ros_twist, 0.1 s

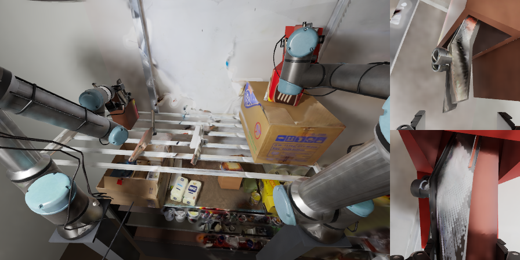R 525 -439 522, 87 -47 -16, 44 88 -19, 72. L 564 473 282, 93 21 -30, -28 94 -22, 87. Camera -253 2 679, 76 2 -65, 2 -100 -1

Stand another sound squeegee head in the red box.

right_twist: {linear: {x: 0.003, y: -0.001, z: -0.011}, angular: {x: 0.02, y: 0.06, z: 0.00}}
right_gripper: {position: 0.031}
left_twist: {linear: {x: 0.000, y: 0.000, z: 0.000}, angular: {x: 0.00, y: 0.00, z: 0.00}}
left_gripper: {position: 0.087}
